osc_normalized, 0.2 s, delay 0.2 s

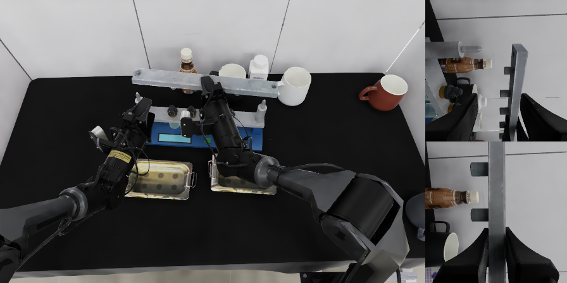R 458 -37 217, 98 22 -1, 2 -3 100, 17. L 412 107 188, 93 -37 -1, 0 -4 100, 50. Camera -1 -10 755, 49 -5 -87, -7 -100 2

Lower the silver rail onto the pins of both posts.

[0.002, -0.005, -0.037, -0.003, -0.001, -0.007, 1.00, 0.000, 0.006, -0.002, 0.008, -0.001, 0.002, -0.03]
